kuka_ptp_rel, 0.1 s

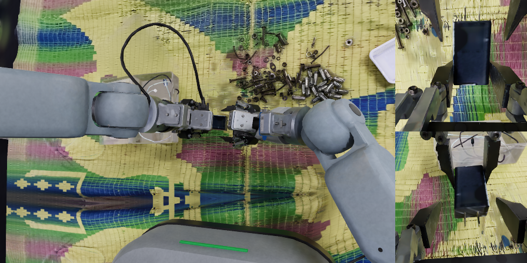R joints -60 58 -5 82 0 3 -53, 321 -2 116, 6 82 -57, 100 -8 -1, 65. L joints 155 73 -63 -96 -70 19 3, 326 32 117, -2 -25 -97, -100 8 0, 37. Camera 284 -198 850, 2 34 -94, 0 -94 -34

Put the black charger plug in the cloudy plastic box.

R: PTP_REL {A1 -0.29, A2 -0.73, A3 0.42, A4 0.44, A5 0.45, A6 0.13, A7 -0.32}
R: GRIP(66.1)
L: PTP_REL {A1 -0.67, A2 -1.50, A3 0.75, A4 -0.14, A5 0.29, A6 -0.68, A7 0.46}
L: GRIP(0.0)
